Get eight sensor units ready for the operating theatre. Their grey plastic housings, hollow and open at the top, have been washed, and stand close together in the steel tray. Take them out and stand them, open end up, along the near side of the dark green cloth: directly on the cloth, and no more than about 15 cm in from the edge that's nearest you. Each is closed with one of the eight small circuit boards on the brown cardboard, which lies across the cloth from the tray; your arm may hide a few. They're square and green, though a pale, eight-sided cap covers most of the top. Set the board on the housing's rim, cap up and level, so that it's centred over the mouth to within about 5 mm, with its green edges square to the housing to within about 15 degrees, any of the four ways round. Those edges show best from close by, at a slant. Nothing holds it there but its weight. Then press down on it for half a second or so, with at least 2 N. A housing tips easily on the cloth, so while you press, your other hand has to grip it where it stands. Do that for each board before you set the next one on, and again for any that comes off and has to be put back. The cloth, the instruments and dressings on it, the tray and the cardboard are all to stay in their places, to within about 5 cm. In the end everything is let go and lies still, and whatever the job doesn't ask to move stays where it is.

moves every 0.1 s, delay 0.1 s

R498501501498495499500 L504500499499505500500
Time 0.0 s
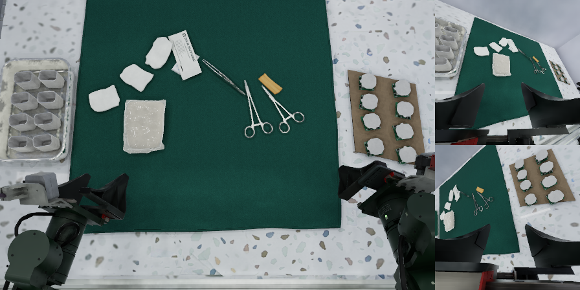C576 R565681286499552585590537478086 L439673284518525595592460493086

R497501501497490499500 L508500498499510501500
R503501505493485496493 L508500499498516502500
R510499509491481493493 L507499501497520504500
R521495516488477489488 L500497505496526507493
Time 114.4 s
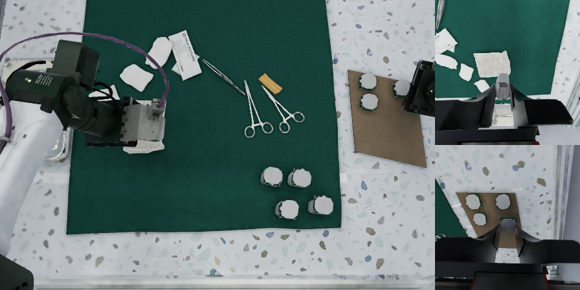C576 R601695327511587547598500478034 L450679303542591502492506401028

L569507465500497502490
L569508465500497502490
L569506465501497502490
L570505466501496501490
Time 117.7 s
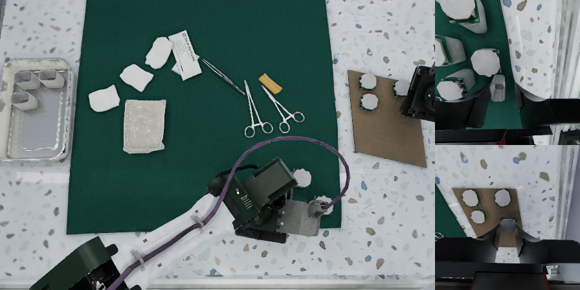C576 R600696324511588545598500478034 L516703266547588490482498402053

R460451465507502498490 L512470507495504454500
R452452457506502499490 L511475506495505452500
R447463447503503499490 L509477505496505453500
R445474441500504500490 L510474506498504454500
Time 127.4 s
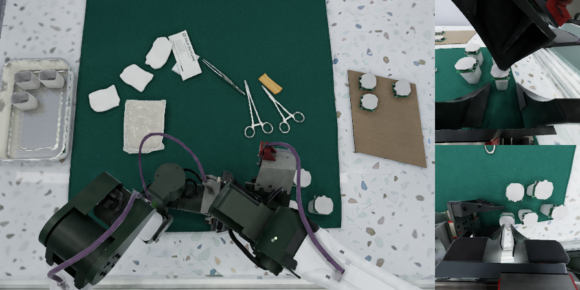C576 R516689270508587548599499486013 L512702268598508483484495402062

R555457503502497501504 L495472506511500499500
R566476513500497498500 L490466507512500501500
R565499533498498495511 L484464509512500504500
R556511547497497496509 L479468508511500507500
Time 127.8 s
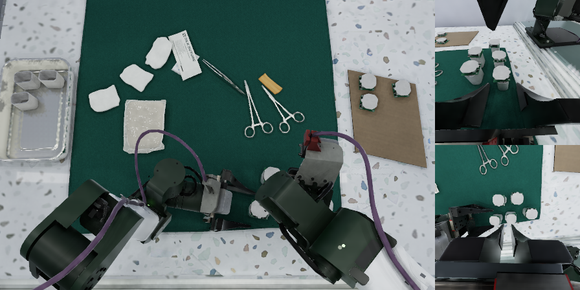C576 R532677274507586551599502484017 L511698269598511484484498401063

R546511560499496499514 L477476505508501512500
R540509567501495501509 L477483502505501515500
R539508569502495502514 L479485503504502517500
R537502574504495503509 L480484506504501518500
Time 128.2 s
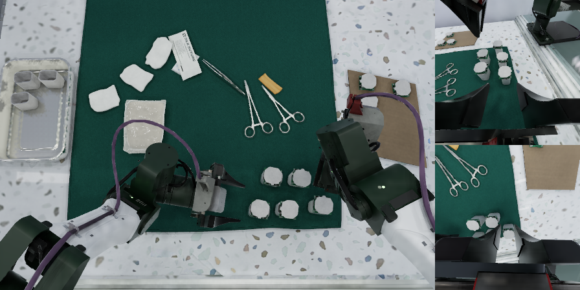C576 R553684289514589544597496478033 L505690271596523485484502401063

R536496580507496504514 L477483507504501521500
R537495582508496503509 L474481507505501522500
R537500578508496503511 L463480511506501525500
R536505574507496502506 L453480515506501526500
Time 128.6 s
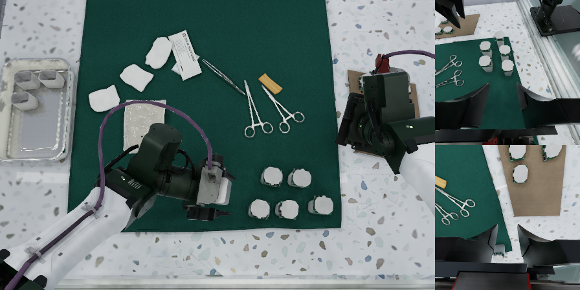C576 R568689309514589542597496475049 L500686274589542486484500401063

R531509563507497502505 L436486522506499525500
R525510555507497502500 L423491526506499523500
R516505542507497502500 L415497528505498520494
R511499534507497502500 L415498530504498519494
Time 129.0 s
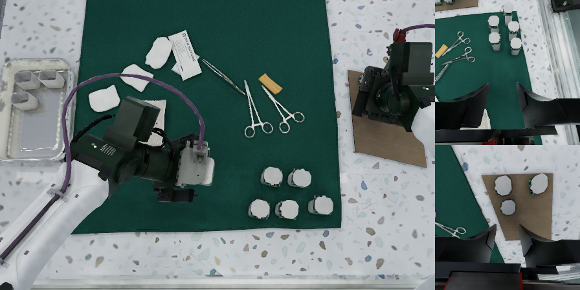C576 R579698324514590542597497475054 L482681284577563492489501401063

R504491527507497502500 L418501532503499518492
R500486521507498501500 L420502532503499518500
R498484518507498501500 L420501533503499517495
R498484516507499501500 L420500533503499517500
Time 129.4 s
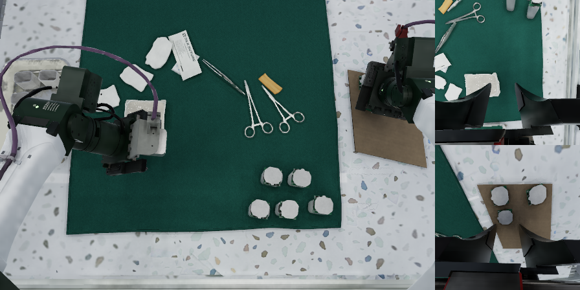C576 R582701328513590542597497476054 L456682296565576499497501400055

R498484516506499501500 L420499535503499517495
R497484515506499501500 L420499536503498517500
R498486513506499501500 L420499536502498517495
R498491508504499501500 L420499536502497518500
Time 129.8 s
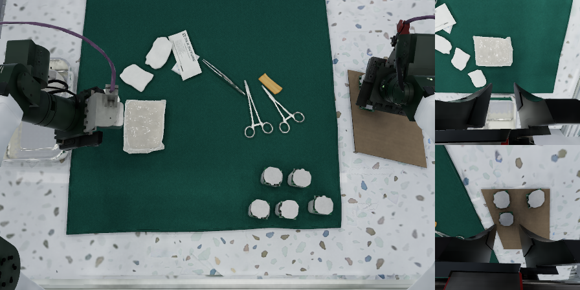C576 R581698331512588545597499476054 L430682308551586504504502400049

R498495503 L420500536501497518495
R499496501 L420501534500497518500
R500496501 L424508532499498515500
R500496501 L428514528499499512500
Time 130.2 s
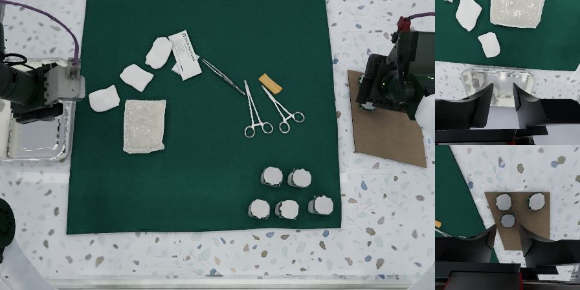C576 R581698332511588547597500477054 L405683322535593508510505401045

R500496501 L442519520498500508500
R500496501 L454520513498501505500
R500497500 L471515507499502502500
R500497500 L482508504
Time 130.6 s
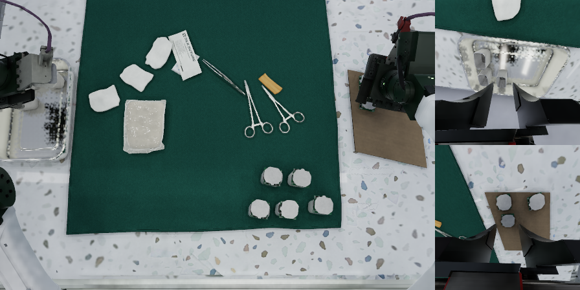C576 R581698332511588547597500477054 L386691330526596508513504401045

R500497500 L492501502
R500497500 L496496502
R500497500 L498495502
R500498500 L498495502
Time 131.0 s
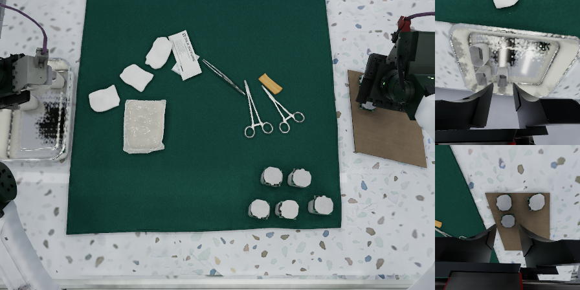C576 R581698332511587547597500477054 L384693330526596506512503401045

L498495503
L498496503
L498496503
L498498502
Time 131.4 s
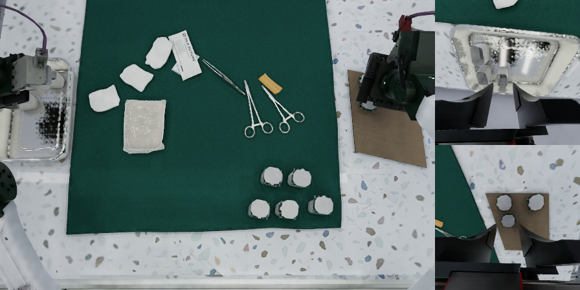C576 R581697332511587548597500477054 L384692330526596506511503401045

L499498502
hold
hold
hold
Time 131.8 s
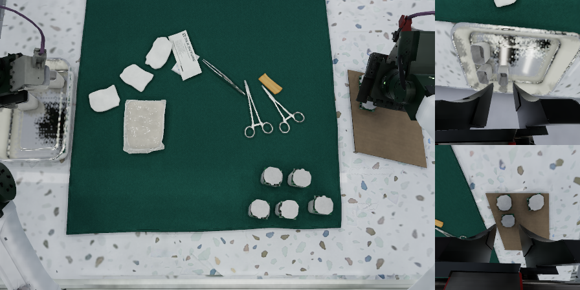C576 R581697332511587548597500477054 L383692330526596507510504401045

hold
R500508500 L499507504501497500500
R500515502 L498514508502495501500
R500522500 L499522505501496500500
R501530496 L501528500499496499500
R500531493496501500500 L501518500
R500527493495501500500 L500505503502497501500
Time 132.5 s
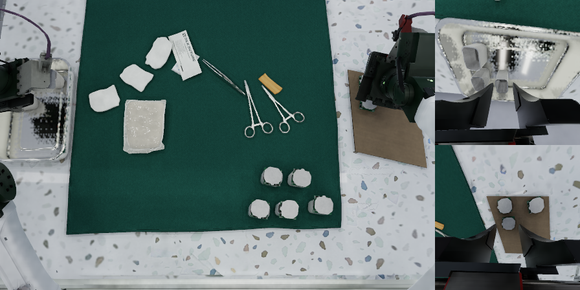C576 R581698334511586551597501477054 L383700330527596505512502401045

R500522495496501500500 L499495505503498501500
R501521495495501500500 L500494503502498501500
R501521494495501500500 L500494501
R500521493495501500500 L500494501
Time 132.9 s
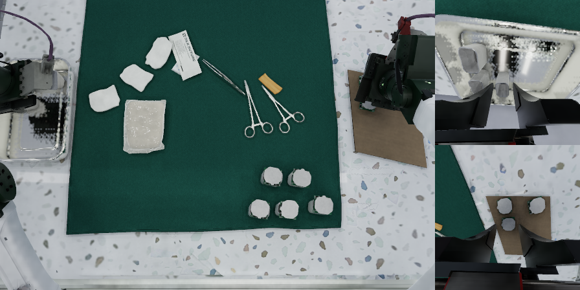C576 R581699334511585551597501477054 L383701331526596506512503401045

R500519493495501500500 L500494501
R501513495497501500500 L500494501
R501506497498501500470 L501494500501499500470
R501501498500501500470 L501494500501500500470
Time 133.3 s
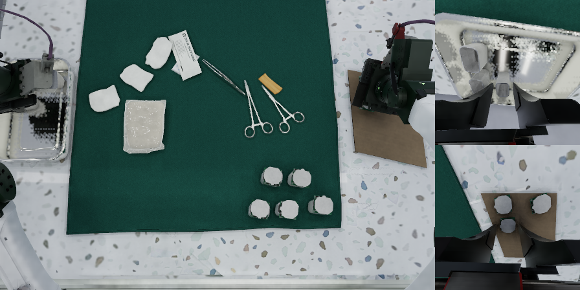C576 R581704332511587547597500477050 L383701331526596507514503401040

R500499499500500500479 L501495500501500500479
R500499499500500500491 L500496501501500500488
R500499500500500500492 L500498500501500500488
R500499500500500500492 L501500500500500500488
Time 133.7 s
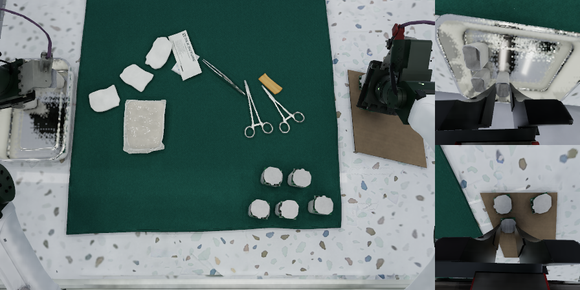C576 R581704332512587547597500477034 L383700331526596508514504401028

R500492500 L501491500502500501490
R500485500 L500481502504500501490
R500477500 L500469502506500502490
R500469500 L500459502508500503490
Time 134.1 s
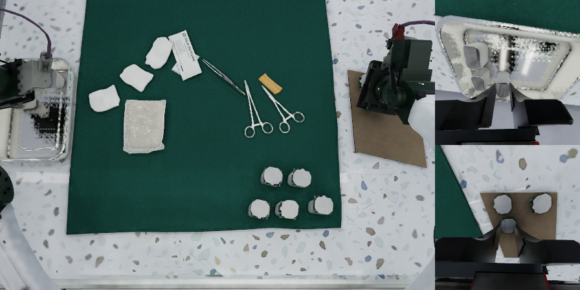C576 R581704332512588547597500477034 L383697331525596509514506401028

R500467501 L500460500507500502490
R500465503 L501465498505500502490
R500468505504500500490 L502479498
R500471506504500500490 L502490497
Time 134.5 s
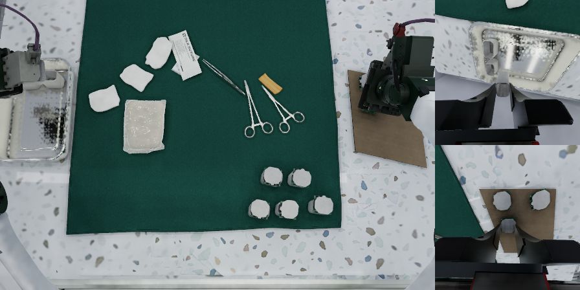C576 R581702330511589543597499477034 L382685331522596518514515402028

R500473507505500500490 L501495499
R500475508505500500490 L501497500
R500475508505500500490
R500475508505500500490
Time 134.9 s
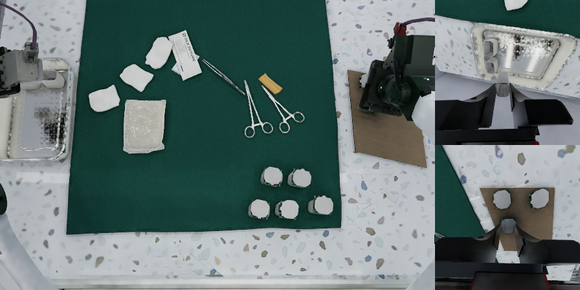C576 R581701330511590543597499477034 L383683331522596518514515402028

R500477508505500500490
R500483506504500500490
R500493502
R500502499 L500503501
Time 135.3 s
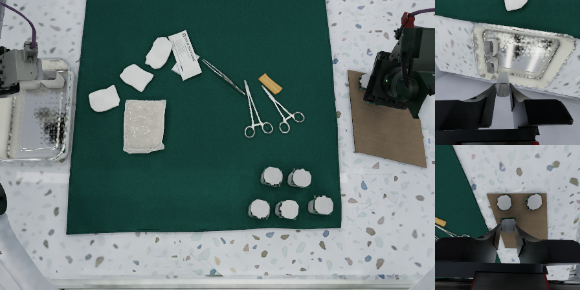C576 R581694332512587548597500476034 L383682331522596518514515402028

R499506498 L500505500
R500506499 L500507500
R500505500 L499507500
R500505500 L499507500
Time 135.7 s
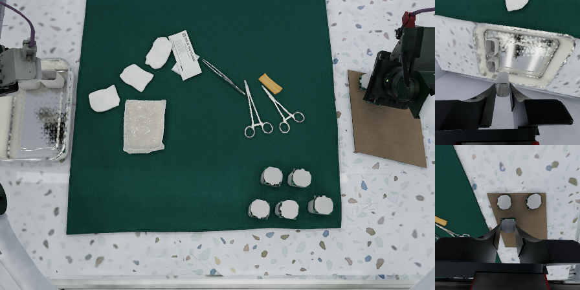C576 R581694332512587548597500476034 L382681331522596518514515402028

R500505500 L500507500
R500505500 L500506500
R500505500 L500503500
R499505500
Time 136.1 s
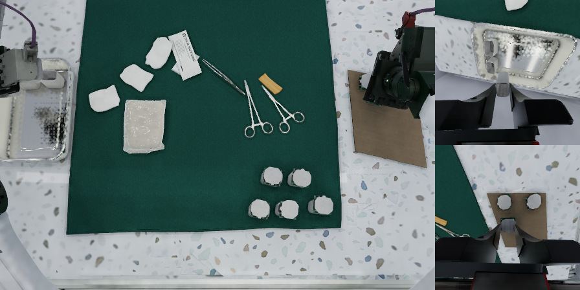C576 R581694332512587548597500476034 L382682331522596517514514402028

R499505500
R500504500
R500503500
hold
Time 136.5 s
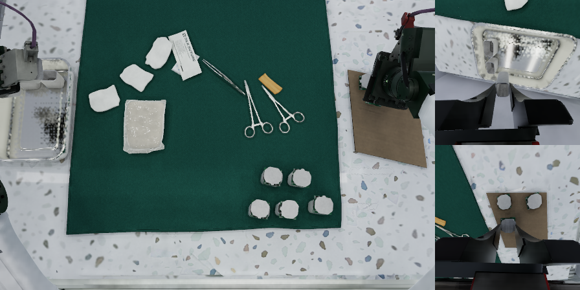C576 R581695332512588547597500476034 L382682331522596517514514402028

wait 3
L504495499502500500490
L507489499504500501490
L519485494504501501490
L528473491506501502490
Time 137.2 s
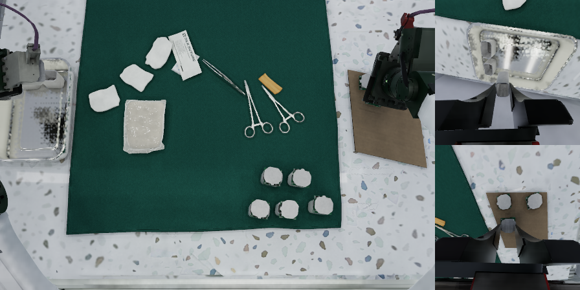C576 R581695332512588547597500476034 L383686330523596515515512402028

L549463488507503502490
L564461485507504502490
L574470480504504501490
L577480476502504501490
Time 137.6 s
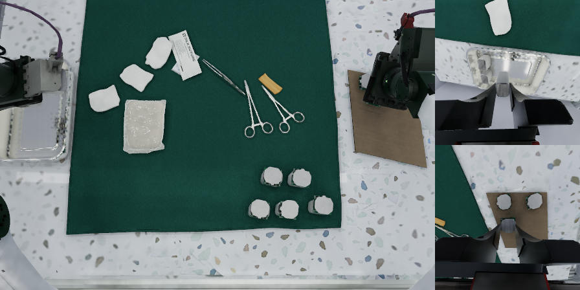C576 R581695332512588547597500476034 L399680324524596514510512401028

L576488475500503500490
L575492474500502501490
L575494475500502501490
L575496475500502501490
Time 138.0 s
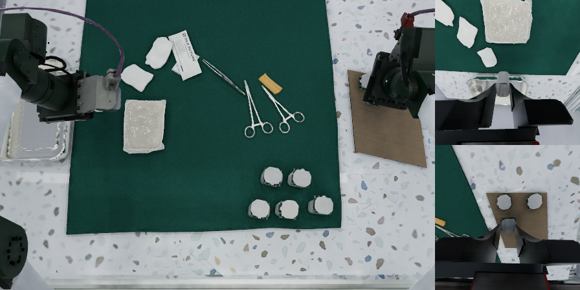C576 R581695332512588547597500476034 L425679315526596507502507400028

L575499475500501500490
L575502475500501500490
L575503474500501500490
L575502474501501500490
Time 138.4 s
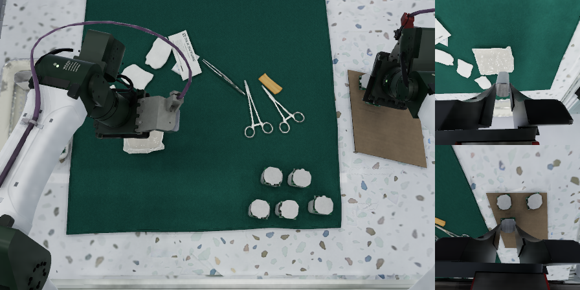C576 R581695332512588547597500476034 L451682307526597500494502400028

L575502474501501500490
L575505473500501500490
L575509474499501501490
L577511477499501501490
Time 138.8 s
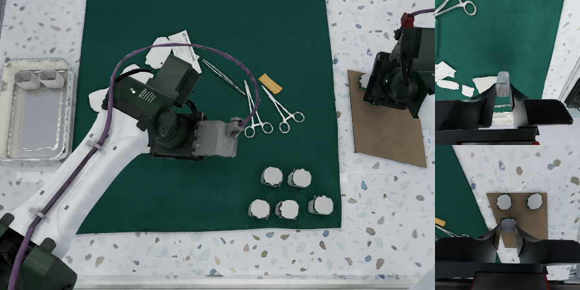C576 R581695332512588547597500476034 L476683297526597497487500401028

L575513483501501500490
L570513485502501499490
L556518489503499498490
L544522494503498498490
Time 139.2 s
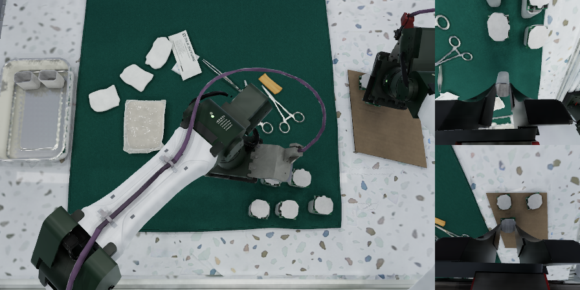C576 R581695332512588547597500476034 L499689289524597492481497402027

L529525498503498498490
L520524503504498498490
L512520505504498498490
L506517503504499499490
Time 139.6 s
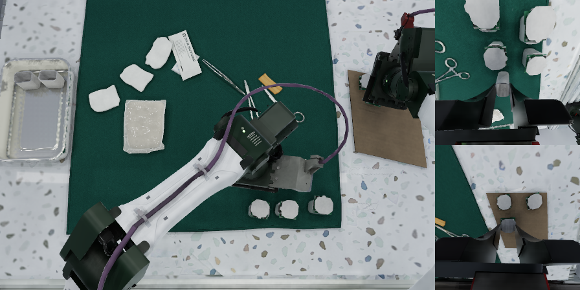C576 R581695332512588547597500476034 L507697286525597492481497402027

L502514501
L501510501
L502507501
L501505501
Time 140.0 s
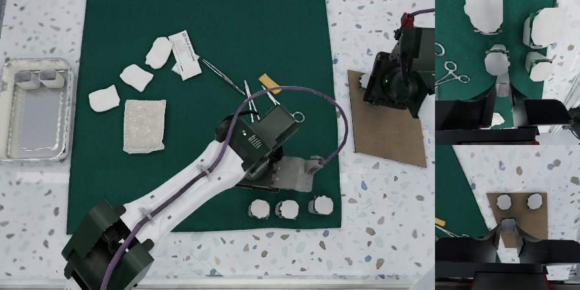C576 R581695332512588547597500476034 L508699287525597494482498402027

L500505500
L500505499
L500504499501500501527
L500502500501500500527
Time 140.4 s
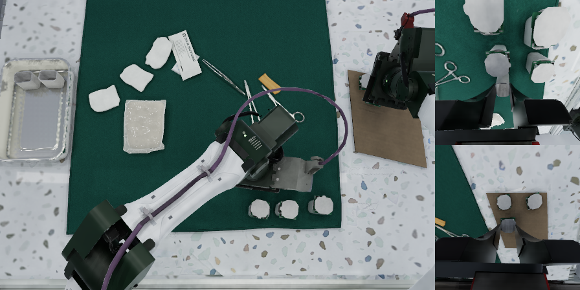C576 R581695332512588547597500476034 L508700287525597494482499402029

L501500501500499500523
hold
hold
hold
